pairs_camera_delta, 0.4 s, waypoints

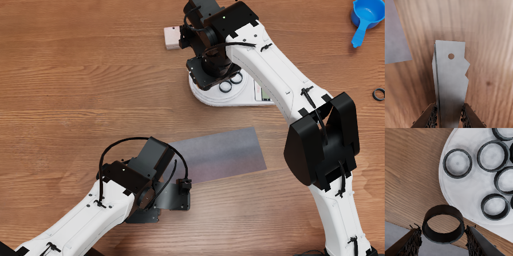R 32 -105 883, -15 29 95, 86 -43 27, 31. L -97 165 861, 5 30 95, 2 95 -30, 17. Camera 901, -1 -33 -94

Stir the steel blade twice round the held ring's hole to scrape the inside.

R: position x=+14 y=-12 z=+22 rotation rx=+4.0 ry=+5.4 rz=-2.8 grip=-31 | L: position x=-10 y=+18 z=+15 rotation rx=-2.1 ry=-2.6 rz=+0.5 grip=-17
